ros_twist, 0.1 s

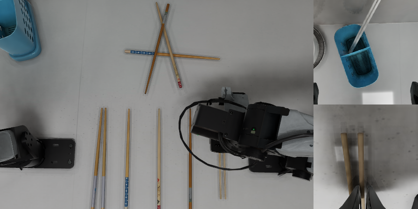R 42 -153 16, -1 0 -100, 0 -100 0, 9. L 278 352 294, 45 -2 -89, -2 -100 1, 98. Camera -2 6 712, 18 1 -98, 2 -100 -1

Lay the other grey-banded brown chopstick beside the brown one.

right_twist: {linear: {x: -0.001, y: 0.016, z: 0.051}, angular: {x: 0.06, y: -0.06, z: 0.02}}
right_gripper: {position: 0.008}
left_twist: {linear: {x: 0.000, y: 0.000, z: 0.000}, angular: {x: 0.00, y: 0.00, z: 0.00}}
left_gripper: {position: 0.098}
